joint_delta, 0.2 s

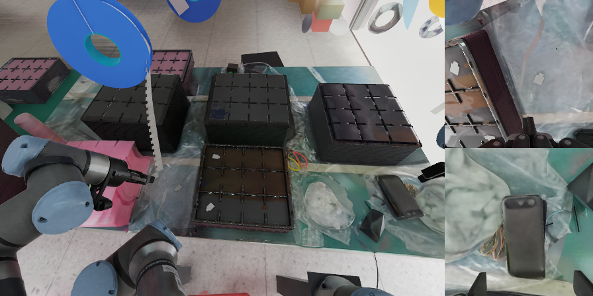R joints -113 -88 -114 -68 90 148, 363 -623 181, 0 0 -100, -16 99 0, 87. L joints -44 -44 -136 -95 65 242, 290 281 213, 25 -34 -91, 29 92 -27, 2. Camera 76 -1 764, 53 9 -84, 8 -100 -5

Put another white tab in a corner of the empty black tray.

R500500500500500500501 L357542512576553287499
